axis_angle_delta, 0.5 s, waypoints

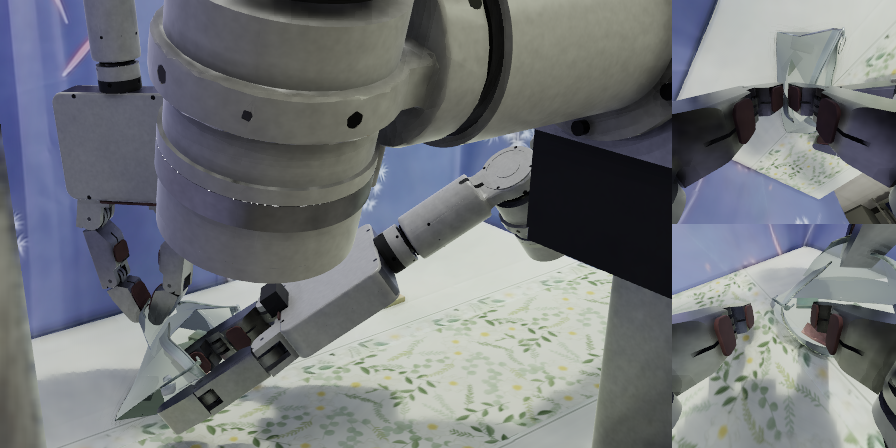R 468 259 31, 43 70 -57, 82 -57 -8, 99. L 576 242 77, -3 -3 -100, -79 -61 4, 18. Camera -342 628 582, 75 -55 -37, -59 -81 0

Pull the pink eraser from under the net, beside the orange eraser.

right position: -0.9 1.6 0.0; rotation: 0.03 0.00 1.00 1.9; gripper: 10.0
left rotation: 0.69 0.67 0.27 0.4; gripper: 1.8
